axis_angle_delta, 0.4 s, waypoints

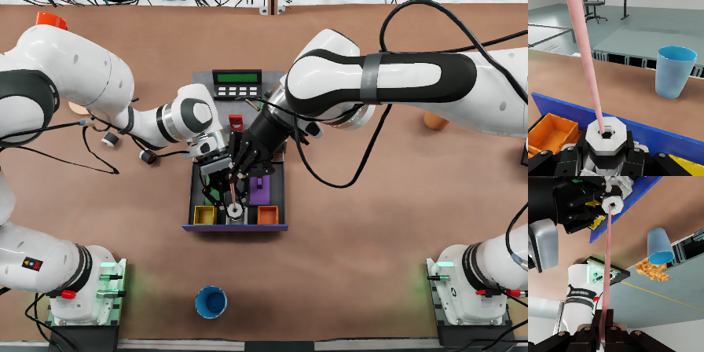R 169 97 325, -50 60 -63, -76 -65 -1, 7. L 154 110 96, -82 -30 -48, -34 94 -1, 40. Camera -99 22 1033, 36 1 -93, 0 -100 -1

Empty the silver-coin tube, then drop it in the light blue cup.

right position: -0.3 -6.5 4.2; rotation: -0.85 0.06 -0.52 1.8; gripper: 0.0
left position: -1.0 0.0 2.0; rotation: 0.15 0.00 -0.99 2.7; gripper: 0.1
